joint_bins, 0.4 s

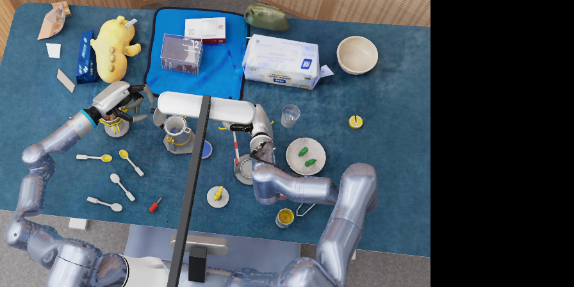R joints 60 -94 37 -103 7 72 -14, 459 -26 149, 28 94 -19, 87 -33 -36, 33, tips -17 98 120, -32 129 138, -27 82 75, -44 82 67, -61 88 57. L joints -16 -105 -88 -54 31 -51 67, 448 188 185, -24 -97 0, 94 -24 23, 33, tips 33 92 116, 58 127 135, 54 83 87, 90 89 99, 80 91 59. Camera -82 -48 1505, 32 3 -95, 11 -99 0

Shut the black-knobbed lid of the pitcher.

132 103 117 129 94 145 146 75 128 128 128 128 128 128 128 128 128 128 128 128 128 128 128 128 128 128 128 128 128 128 76 128 128 128 128 128 128 128 128 128 128 128 128 128 128 128
